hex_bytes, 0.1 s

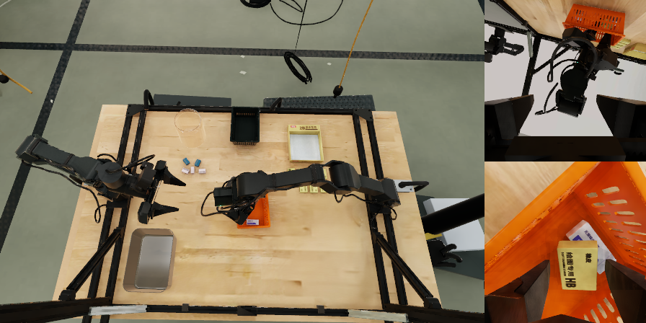R 38 981 283, 7 98 19, 59 -20 78, 41. L -182 808 242, 96 21 -17, 12 25 96, 80. Camera 1009, 0 92 40, 100 0 0

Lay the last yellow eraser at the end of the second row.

8008008007FD7FD7E9FFF800800800800800800000
